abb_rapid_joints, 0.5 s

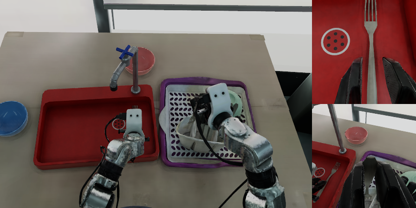R joints -67 -62 9 1 81 68 -11, 407 -162 280, 87 33 -37, 36 -93 2, 14. L joints -65 0 -10 37 -47 55 49, 427 18 49, 69 1 -73, 1 -100 0, 24. Camera 12 2 885, 52 -6 -85, -3 -100 6
T_ROB_R: MoveAbsJ [-67.4,-61.8,8.7,1.4,81.4,67.7,-10.7], vmax, fine, tool0;
T_ROB_R: g_MoveTo 14.0;
T_ROB_L: MoveAbsJ [-64.9,0.2,-10.1,36.6,-47.0,55.5,49.1], vmax, fine, tool0;
T_ROB_L: g_MoveTo 24.4;

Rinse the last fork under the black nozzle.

T_ROB_R: MoveAbsJ [-72.1,-48.4,12.9,19.9,86.0,71.0,-33.6], vmax, fine, tool0;
T_ROB_R: g_MoveTo 0.0;
T_ROB_L: MoveAbsJ [-62.3,0.2,-14.3,43.7,-42.9,47.0,41.0], vmax, fine, tool0;
T_ROB_L: g_MoveTo 24.1;
